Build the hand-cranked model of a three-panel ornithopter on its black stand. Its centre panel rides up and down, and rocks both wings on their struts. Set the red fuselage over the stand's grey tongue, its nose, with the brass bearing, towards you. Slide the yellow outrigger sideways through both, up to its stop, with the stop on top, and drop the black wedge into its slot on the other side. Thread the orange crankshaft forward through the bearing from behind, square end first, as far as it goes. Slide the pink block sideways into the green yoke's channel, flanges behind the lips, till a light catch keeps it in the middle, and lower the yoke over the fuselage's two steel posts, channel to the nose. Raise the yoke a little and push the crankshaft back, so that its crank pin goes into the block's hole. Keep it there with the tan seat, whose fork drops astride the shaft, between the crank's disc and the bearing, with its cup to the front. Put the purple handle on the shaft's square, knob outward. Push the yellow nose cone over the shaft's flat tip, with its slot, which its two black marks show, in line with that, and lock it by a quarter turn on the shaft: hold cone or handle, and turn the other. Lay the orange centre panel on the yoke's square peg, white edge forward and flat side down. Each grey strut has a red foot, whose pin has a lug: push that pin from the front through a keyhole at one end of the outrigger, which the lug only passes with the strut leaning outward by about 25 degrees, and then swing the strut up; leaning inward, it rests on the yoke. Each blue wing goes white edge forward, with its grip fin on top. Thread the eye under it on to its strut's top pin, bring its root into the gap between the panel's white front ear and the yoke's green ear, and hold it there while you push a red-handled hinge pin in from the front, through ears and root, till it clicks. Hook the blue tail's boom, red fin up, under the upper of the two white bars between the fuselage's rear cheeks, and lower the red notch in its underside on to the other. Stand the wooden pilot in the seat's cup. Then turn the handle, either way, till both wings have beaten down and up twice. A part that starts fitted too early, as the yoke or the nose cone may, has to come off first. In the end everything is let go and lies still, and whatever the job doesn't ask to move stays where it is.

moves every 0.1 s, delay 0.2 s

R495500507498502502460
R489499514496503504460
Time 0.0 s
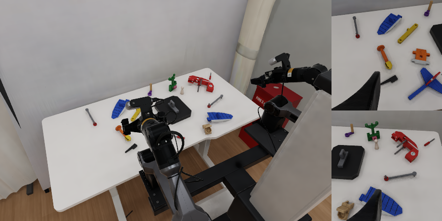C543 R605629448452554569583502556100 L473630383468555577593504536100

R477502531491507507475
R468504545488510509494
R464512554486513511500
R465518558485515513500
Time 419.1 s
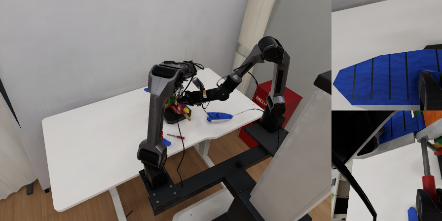C543 R513665449416548526554579529012 L491654466447573544582530549008

R498499505492500517490
R499498505491500518490
R500496505491502516490
R501495506492503514490
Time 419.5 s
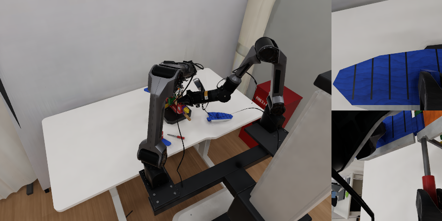C543 R512665449410537521542588523012 L491654466447573544582530549008

R501494507496504508490
R502493507499504503490
R502493507503504495490
R502494508506504490490
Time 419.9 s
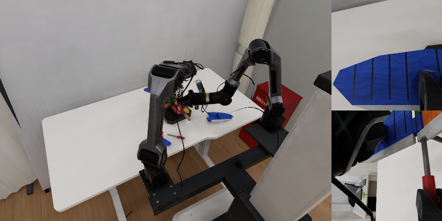C543 R512665448407531520535592519012 L491654466447573544582530549008

R501496508509503486490
R500498508510502484490
R500499508509501486490
R499501508506501489490
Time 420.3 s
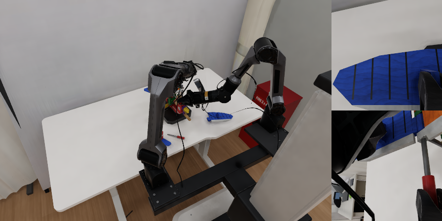C543 R512665449413543523548584526012 L491654466447573544582530549008

R499499508500501500490
R498497508496502509490
R499495509494503513490
R499495509494503514490
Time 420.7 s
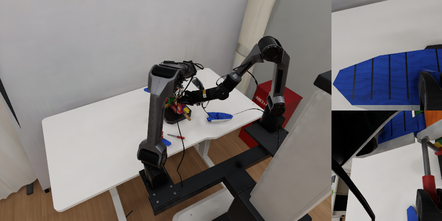C543 R512666449415548523553580529012 L491654466447573544582530549008

R500495508496503510490
R500495508497503507490
R500495509498503504490
R500496509499503503490
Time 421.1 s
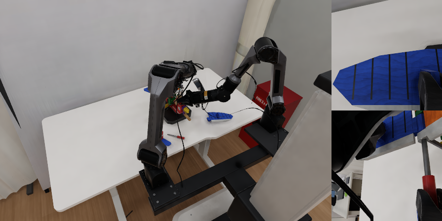C543 R512666449411541522546585525012 L491654466447573544582530549008

R500496508499503503490
R500496508499503503490
R500496509499503503490
R500496508499503503490
R500496508499503503490
R500496508499503503490
R500496508499503503490
R500496508499503503490
R500496508499503503490
R501497505499503503490
R502497501499502502490
R502498500499502502490
R503498500
R504497502497503506490
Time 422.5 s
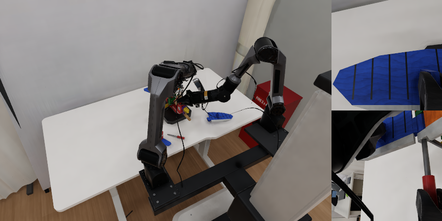C543 R512665449411541522545586525012 L491654466447573544582530549008

R505495504495503510490
R505494506494504513490
R505493506493504515490
R504493506493504514490
